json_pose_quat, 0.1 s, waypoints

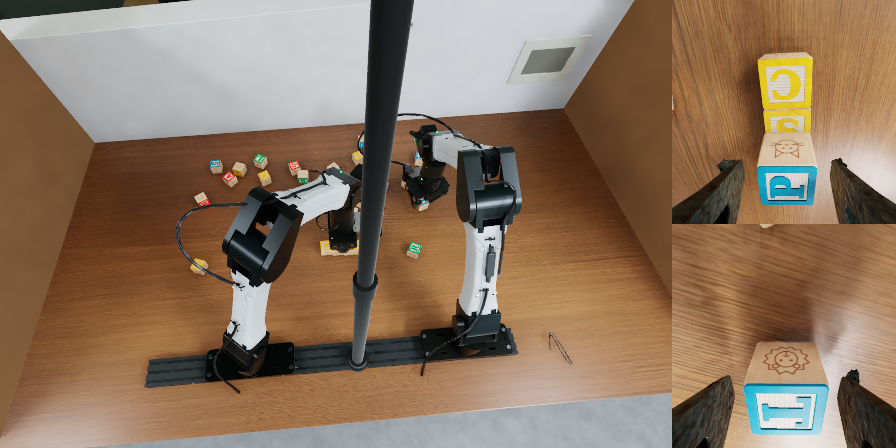R 403 -231 26, 0 0 -100, 30 -95 0, 52. L 281 12 58, 0 0 -100, -100 2 0, 55. Camera -172 47 920, 51 -2 -86, -8 -100 -2
{"right": {"position": [0.403, -0.231, 0.026], "rotation": [0.000, 0.988, 0.153, 0.001], "gripper": 0.052}, "left": {"position": [0.281, 0.012, 0.058], "rotation": [0.000, 0.701, -0.713, -0.001], "gripper": 0.055}}

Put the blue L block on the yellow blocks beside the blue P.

{"right": {"rotation": [-0.001, 0.988, 0.156, -0.001]}, "left": {"position": [0.285, 0.008, 0.074], "rotation": [0.000, 0.704, -0.711, 0.002], "gripper": 0.056}}
